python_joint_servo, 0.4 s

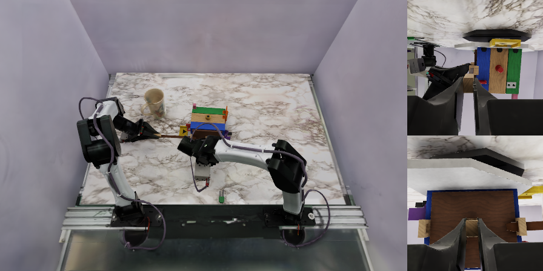R joints 63 111 83 -49 29 -116, 286 25 95, 51 -4 -86, 7 100 0, 14. L joints 14 117 82 -76 42 -65, 324 247 97, -8 -71 -70, 100 -7 -4, 12. Camera -162 46 951, 50 -1 -87, -1 -100 1
right.servo_j([1.104, 1.938, 1.451, -0.851, 0.499, -2.022])
right.gripper.move(0.014)
left.servo_j([0.247, 2.033, 1.440, -1.325, 0.740, -1.131])
left.gripper.move(0.012)

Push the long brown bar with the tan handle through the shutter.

right.gripper.move(0.000)
left.servo_j([0.199, 1.987, 1.397, -1.260, 0.750, -1.187])
left.gripper.move(0.000)
